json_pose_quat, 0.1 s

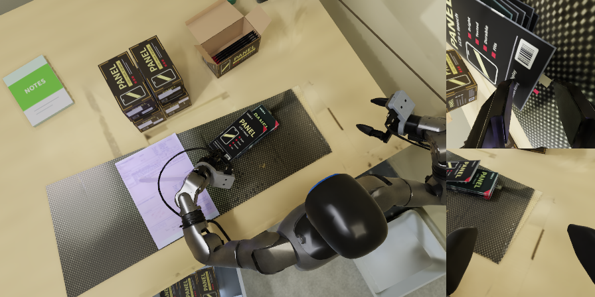R 160 -273 212, 74 34 -58, 39 -92 -4, 82. L 303 107 33, 34 -65 -68, -35 58 -73, 36. Camera 116 200 1013, 20 -12 -97, -52 -85 0
{"right": {"position": [0.160, -0.273, 0.212], "rotation": [0.109, -0.873, -0.165, -0.446], "gripper": 0.082}, "left": {"position": [0.303, 0.107, 0.033], "rotation": [0.087, -0.237, 0.885, -0.390], "gripper": 0.036}}

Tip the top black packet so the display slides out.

{"left": {"position": [0.313, 0.089, 0.038], "rotation": [0.125, -0.215, 0.823, -0.511]}}
